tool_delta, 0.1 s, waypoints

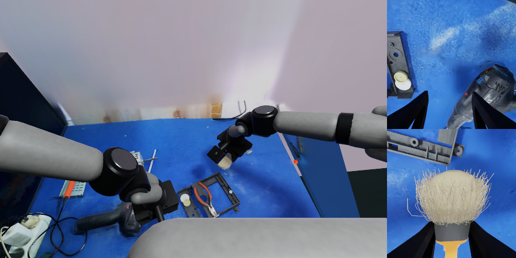R 134 572 403, -1 100 0, -67 -1 75, 34. L -93 529 188, -2 100 -1, -91 -2 -42, 47. Base. Camera 643, 0 73 69, 100 0 0

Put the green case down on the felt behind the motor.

R525480495500500500486 L507538500498501499499 B500500500
